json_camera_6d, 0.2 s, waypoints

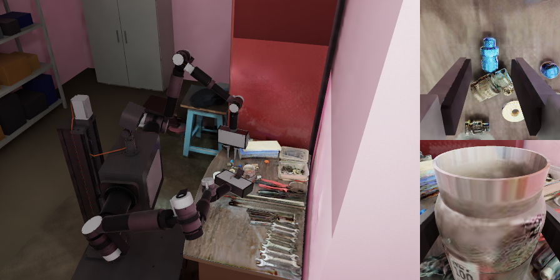R 177 160 1618, 60 -26 76, 79 35 -51, 59. L 115 84 1825, -1 82 57, 92 22 -31, 25. Base. Camera 1146, 0 -83 -56
{"right": {"position": [0.177, 0.160, 1.618], "rotation": [0.134, -0.901, -0.413, 0.789, 0.349, -0.505], "gripper": 0.059}, "left": {"position": [0.115, 0.084, 1.825], "rotation": [0.383, -0.529, 0.757, 0.924, 0.224, -0.311], "gripper": 0.025}, "base": [0.000, 0.000, 0.000]}

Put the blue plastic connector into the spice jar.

{"right": {"position": [0.175, 0.158, 1.620], "rotation": [0.131, -0.900, -0.415, 0.790, 0.348, -0.505], "gripper": 0.017}, "left": {"position": [0.114, 0.084, 1.826], "rotation": [0.381, -0.527, 0.760, 0.925, 0.223, -0.309], "gripper": 0.025}, "base": [0.000, 0.000, 0.001]}
